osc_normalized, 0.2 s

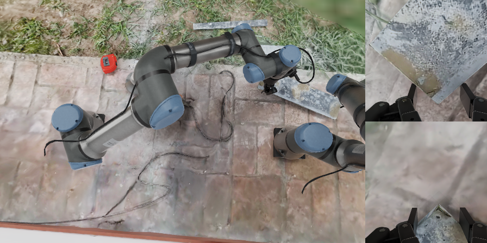R 218 -704 39, 0 -1 -100, -89 -45 1, 54. L 259 -325 48, 0 1 -100, -89 -46 0, 55. Camera -171 22 1122, 21 1 -98, 8 -100 1

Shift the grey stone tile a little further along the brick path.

[-0.046, -0.054, 0.001, 0.000, 0.000, 0.000, -0.03, -0.044, -0.056, 0.001, 0.000, 0.000, 0.000, -0.04]
